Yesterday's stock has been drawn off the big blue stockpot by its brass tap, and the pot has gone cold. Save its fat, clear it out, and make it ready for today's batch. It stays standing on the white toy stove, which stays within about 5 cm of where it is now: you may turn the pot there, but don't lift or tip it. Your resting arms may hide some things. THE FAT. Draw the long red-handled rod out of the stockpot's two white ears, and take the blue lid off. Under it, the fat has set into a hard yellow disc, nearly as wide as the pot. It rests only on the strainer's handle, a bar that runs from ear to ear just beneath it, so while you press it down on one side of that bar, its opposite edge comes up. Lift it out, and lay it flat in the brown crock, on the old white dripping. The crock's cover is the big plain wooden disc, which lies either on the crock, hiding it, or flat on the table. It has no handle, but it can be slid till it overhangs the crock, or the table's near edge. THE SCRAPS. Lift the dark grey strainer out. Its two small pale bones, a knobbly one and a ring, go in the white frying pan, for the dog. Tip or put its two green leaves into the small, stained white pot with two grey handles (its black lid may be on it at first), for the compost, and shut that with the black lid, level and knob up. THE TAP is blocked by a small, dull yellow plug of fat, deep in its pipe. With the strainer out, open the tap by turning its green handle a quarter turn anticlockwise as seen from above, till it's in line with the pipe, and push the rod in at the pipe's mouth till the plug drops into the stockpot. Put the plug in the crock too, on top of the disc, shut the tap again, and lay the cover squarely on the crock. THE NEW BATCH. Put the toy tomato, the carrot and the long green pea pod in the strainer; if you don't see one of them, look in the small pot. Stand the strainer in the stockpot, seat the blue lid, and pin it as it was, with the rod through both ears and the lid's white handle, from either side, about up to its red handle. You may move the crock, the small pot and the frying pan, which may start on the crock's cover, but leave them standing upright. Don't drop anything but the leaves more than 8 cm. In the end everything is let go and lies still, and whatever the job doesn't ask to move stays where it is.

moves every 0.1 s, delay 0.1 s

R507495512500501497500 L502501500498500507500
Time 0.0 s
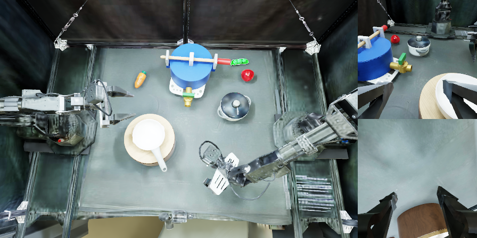C573 R522716259453588507438473427063 L462677322592535515484501599064

R514490524499501493500 L504501501497500514500
R517483533498502492500 L506496501496500515500
R517481535497504492500 L507493501497501514500
R519481534497504492500 L506492502497500513500
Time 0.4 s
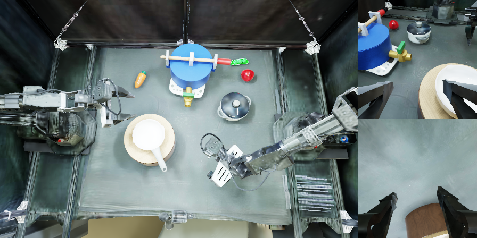C573 R528714267461592507436478427063 L463680321585550513484501599064

R513486522498503495500 L505492502498500508500
R513487523498502494482 L505484501499501507500
R515486526498502493482 L506479499501504508500
R518483533498503492490 L507475498501505510500
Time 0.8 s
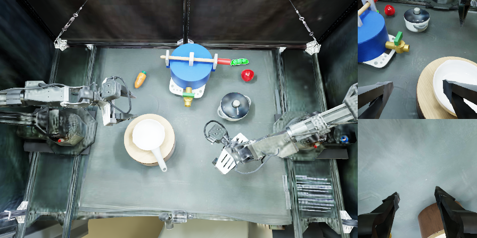C573 R534710276470595506432483428051 L464680321577563510486501599064

R512487524499503495500 L505480498501504506500
R513488523499502494500 L506474495502506505500
R515486526498501493500 L506467493504509505500
R517483533498503492500 L507460490504511506500
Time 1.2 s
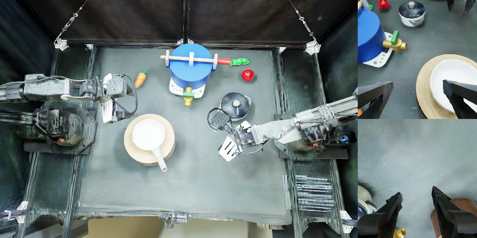C573 R540706285479598505430489430046 L466674319570571507492498600064

R510486524498503495500 L506469492503508503500
R509485523498502495500 L505469491503508504500
R511482526498501494500 L506465491504510505500
R514480533499503493500 L506460489505512506500
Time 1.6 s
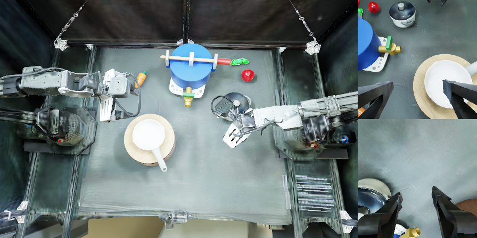C573 R546702294489599503428494431046 L468666316565576503503494600064

R508484524499503496500 L504470492503508503500
R509486523499502496500 L505469490503508504500
R511485527498501494500 L507465488504511505500
R513485531499502494500 L507463485505512506500
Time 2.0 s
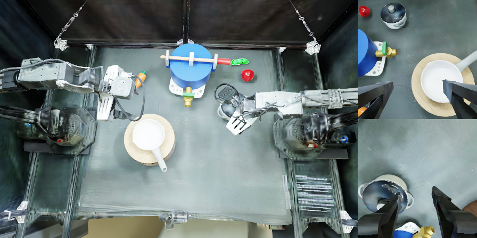C573 R552698303498600502426500433046 L470657312558582499515491598064

R507497522499502496500 L509465480505514507486
R502510511 L510466474506516509486
R498511505 L508474480505512506492
R498507502 L509483476504512505500
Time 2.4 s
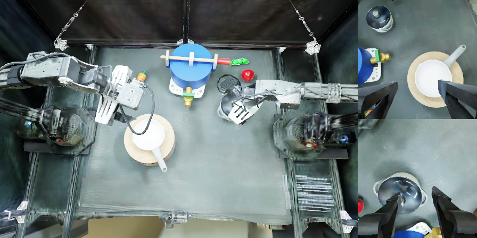C573 R555698310503600501425503434046 L473648304547588496532487594051

R498503501 L513489471505514506500
R498501500 L511492473504512505500
L509502474504513506500
L509511476505515507500
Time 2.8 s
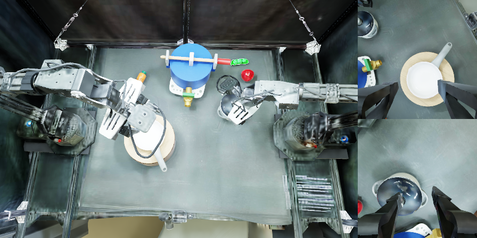C573 R555699310503600501425503434046 L477648294537593494547487587051

L507509483504512505500
L505513485503512505500
L505520487504513505500
L504519488503512505500
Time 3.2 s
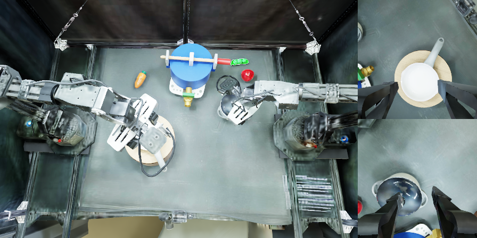C573 R555699310503600501425503434046 L480656287527596495561487578051

L503524487504512505500
L503529489504513506500
L502528489503512506500
L502528490503512507500
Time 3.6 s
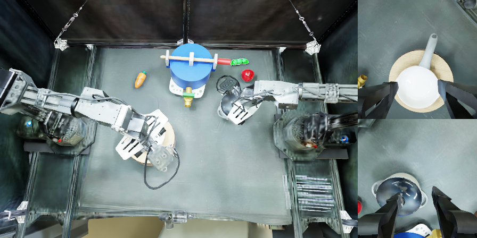C573 R555699310503600501425503434046 L482668282517598497573489567051

L503530489504513507500
L503528490504512506500
L502526490503512505500
L502522492502510504500
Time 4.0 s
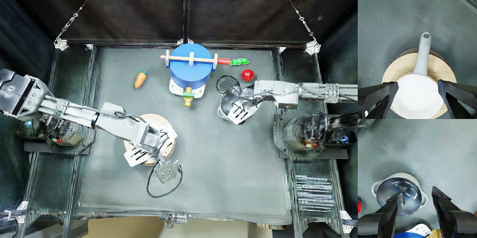C573 R555699310503600501425503434046 L482681278507600500583494555050

L501518494502508503500
L501514495501507503500
L500509496501506502500
L500506497500503500500
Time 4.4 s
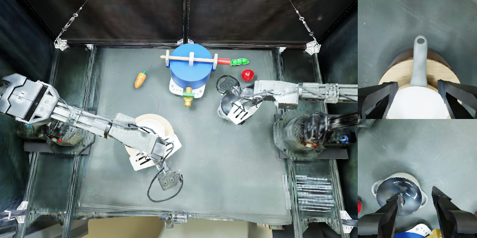C573 R555699310503600501425503434046 L483690276501600503588498547050

L500503498
L500502499
L499502499499501499500
L499501500
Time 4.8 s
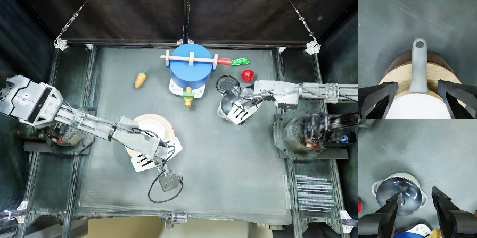C573 R555699310503600501425503434046 L483694275500600504589498545050

L499501499
L499499499
L499496499
L499493499
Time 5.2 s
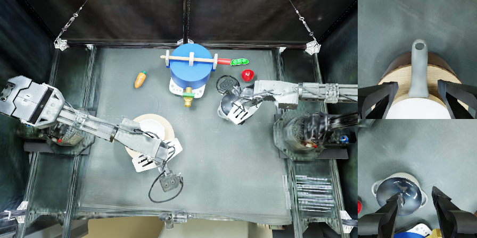C573 R555699310503600501425503434046 L483697275499600504589499545050

L499493499
L500493499
L500493499
L499493499
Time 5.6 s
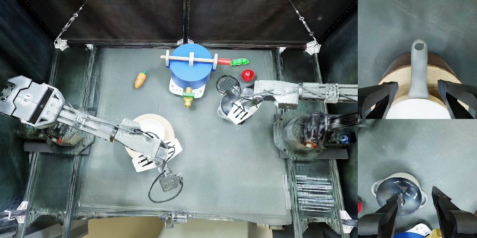C573 R554699310503600501425503434046 L483697275499600504589499545050

L499493500
L499493500
L500493500
L500492499
L500493500
L500493500
L500493500
L500493500
L500493500
L500493500
L500495500
L500496500
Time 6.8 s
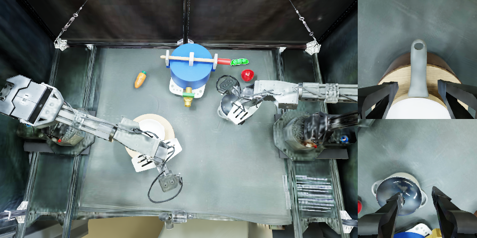C573 R554699310503600501425503434046 L483696275500600503590499544050

L500496500
L500496500
L500496500
L500496500
L500496500
L500497500
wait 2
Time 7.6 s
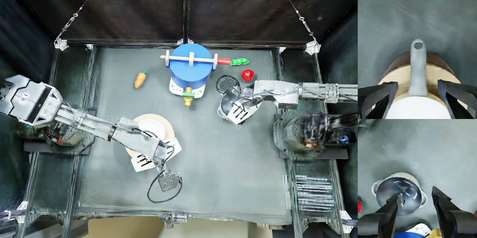C573 R554699310503600501425503434046 L483696275500600503590498544050

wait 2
R501501513 L499505504
R501501525 L498510508
R501501535 L497515507
R501502538 L499518506
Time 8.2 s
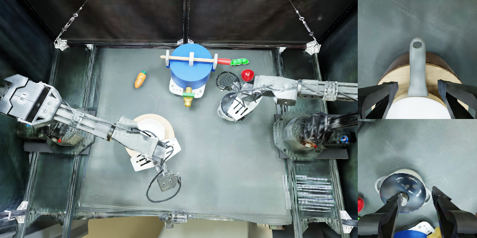C573 R555699316503600501425503433046 L482697275501600503590498544050

R500504534 L499521504
R500506530 L499524504
R500511517 L499523504
R500514507 L499522503
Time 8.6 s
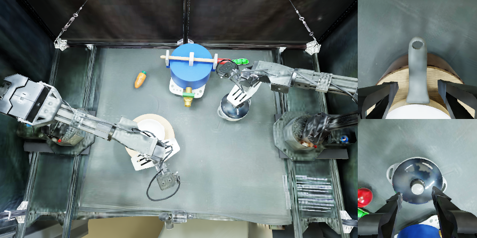C573 R555701327503600501425503434046 L482702276503600502590497544050

R500517500 L499517504
R502520498 L498512504
R503520498 L498510504
R503520498 L498510504
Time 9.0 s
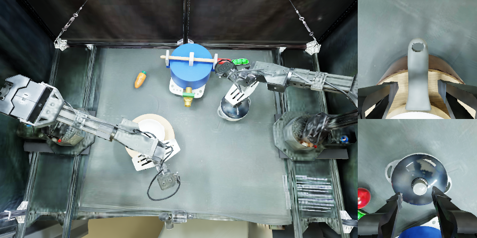C573 R554706329502600501425502434046 L482704275503600502590497544050

R504521497499500499486 L499509503501500502460
R504521497499500499486 L498509504501500502460
R503519498499500499492 L499508504501500502463
R504517498 L499509504501500503477
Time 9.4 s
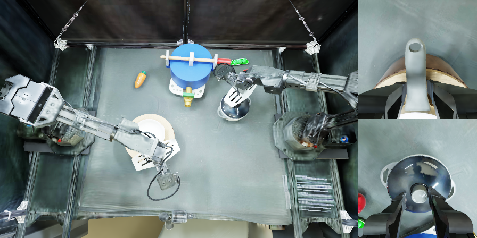C573 R554711329501600501425502434032 L482704275503600502590497543023

R504515498 L499508504501500502477
R505514498 L499508503501499502477
R505514497499500498468 L499508504
R505514497499500498468 L499508504
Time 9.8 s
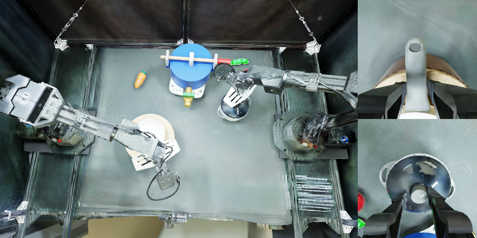C573 R553711329500600501425501434028 L482704275503600502590497543023

R507514497499500497476 L499508503
R507512498500500497476 L499508504
R507512498499500497476 L499508503
R507512497499500497490 L499507503
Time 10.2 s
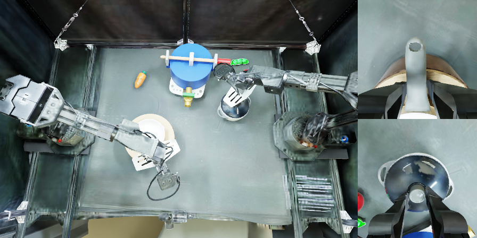C573 R553711329500600501425501434025 L482705275503600502590497543023

R507512498 L498506503
R507512497499500497490 L498494502
R507512497499500497490 L498483502
R507512497499500497490 L491481489501498501490
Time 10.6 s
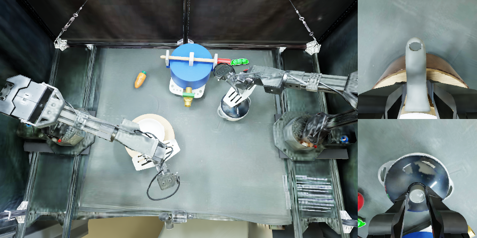C573 R553711329500600502425501434025 L481705276501600503590498543023

R507512497499500497490 L484484476500496499490
R507512497499500497490 L483487472500497498490
R508512497499500497490 L479491468499498498490
R507512497499500497490 L476494468500497499490
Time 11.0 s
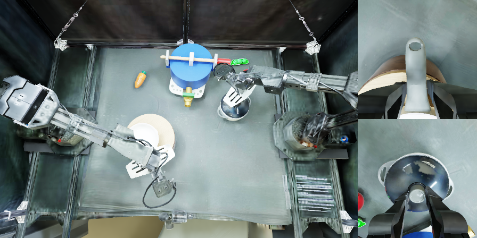C573 R553711329500600502424501434025 L477701270500600504588498547023

R508512497499500497490 L475495467
R507505497499500497490 L475496466500498499490
R508498497499500497490 L475496466499497499490
R507492497499500497490 L475497466499497499490
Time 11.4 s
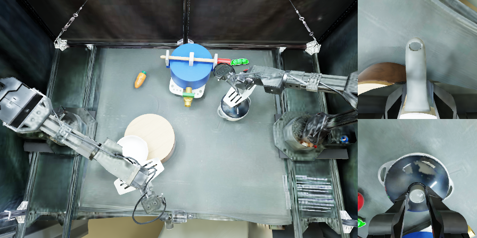C573 R553711329500600501425501434025 L469701259500600504586498551023

R506485491 L475499466499497499490
R502478487 L475501466500497499490
R499475484 L475502467499496499490
R497479472 L480513474500496500490
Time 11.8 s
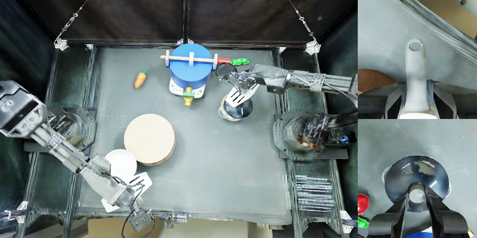C573 R555706326503600500424503435025 L460701247501600504583498555023

R497483464 L484523479500496500490
R497485458 L487531483500496501490
R499490469 L490524489
R499494469 L494526494501498500490
